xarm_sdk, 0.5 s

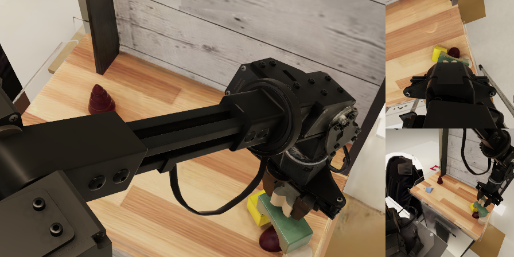R 265 -125 93, -1 0 -100, -33 -95 0, 24. Camera 11 -144 601, 47 23 -85, 44 -90 0
arm.set_servo_cartesian([264.8, -125.0, 92.5, 180.0, 0.4, -19.0])
arm.set_gripper_position(399)

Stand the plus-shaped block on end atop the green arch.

arm.set_servo_cartesian([258.3, -130.0, 82.5, 179.9, 0.1, -17.9])
arm.set_gripper_position(0)
